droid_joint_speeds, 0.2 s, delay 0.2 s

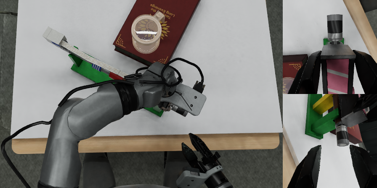R joints 49 -35 10 -29 -40 -19 -4, 148 -131 138, 82 45 -35, 53 -37 77, 38. L joints -107 7 -105 26 -53 26 -53, 253 -91 164, -13 -22 -97, -85 53 -1, 42. Camera 125 -11 952, 18 -1 -98, -4 -100 0

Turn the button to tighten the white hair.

[-0.40, -0.25, 0.12, 0.63, 0.87, -0.62, 0.28, 0.52, 0.00, 0.00, 0.00, 0.00, 0.00, 0.00, 0.00, 0.52]
